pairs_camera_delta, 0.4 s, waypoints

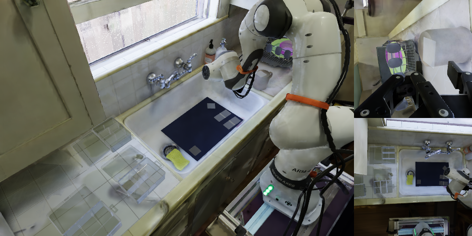R 418 -247 1255, 82 -10 56, -29 76 57, 41. Camera 868, 0 -69 -73

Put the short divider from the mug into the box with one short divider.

position x=+11 y=+6 z=+18 rotation rx=+1.3 ry=+2.2 rz=-2.0 grip=+1
